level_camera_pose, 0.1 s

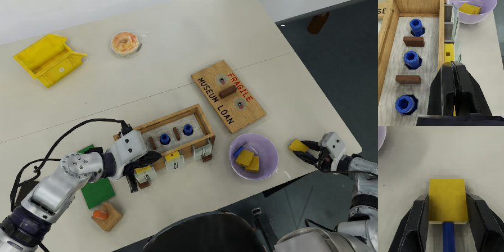R 322 672 240, -64 52 57, 68 3 73, 36. L -74 538 173, 76 57 32, 39 0 -92, 0. Camera 688, 0 91 42, 100 0 0
R581668310436552557568503573036 L481634293576557532539500408000

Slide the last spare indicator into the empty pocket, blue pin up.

R580661312436549559568500573000
